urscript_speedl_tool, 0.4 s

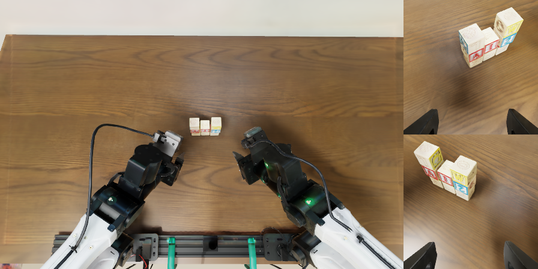R 124 652 187, -38 65 66, 87 0 50, 54. L -73 652 182, 35 66 66, 88 0 -47, 53. Camera 790, 1 94 34, 100 -1 0

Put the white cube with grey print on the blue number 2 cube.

speedl(in_tool([0.000, 0.000, 0.000, 0.00, 0.00, 0.00]), a=5) # right
rq_move(102) # right
speedl(in_tool([-0.002, 0.001, 0.001, 0.00, 0.01, 0.01]), a=5) # left
rq_move(102) # left
